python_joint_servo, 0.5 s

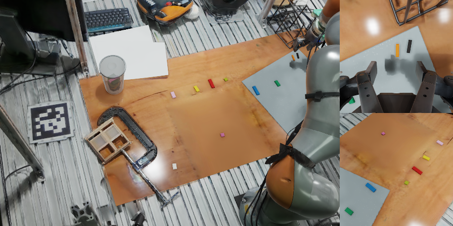R joints -39 63 0 -39 3 72 -30, 628 -475 95, 13 -2 -99, -15 -99 0, 65. Camera -76 569 1345, 40 -23 -89, -32 -94 10
arm.servo_j([-0.673, 1.097, -0.006, -0.681, 0.059, 1.253, -0.529])
arm.gripper.move(0.065)

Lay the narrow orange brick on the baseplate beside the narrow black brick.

arm.servo_j([-0.677, 1.081, -0.006, -0.678, 0.060, 1.268, -0.533])
arm.gripper.move(0.088)
